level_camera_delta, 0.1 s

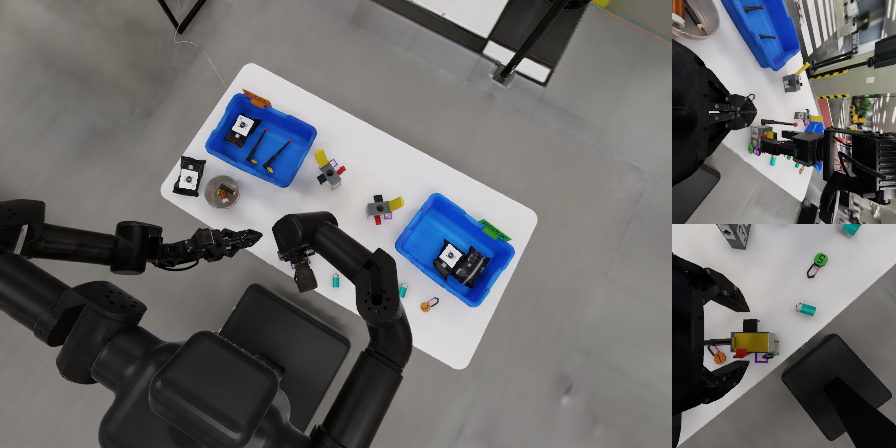R -109 1083 106, 1 100 1, -94 1 -33, 89. L -242 1023 144, 80 54 27, 33 -1 -94, 0. Camera 1152, 0 98 17, 100 0 0

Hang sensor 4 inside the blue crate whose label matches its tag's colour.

R498507500500500501501 L500500500500500500500
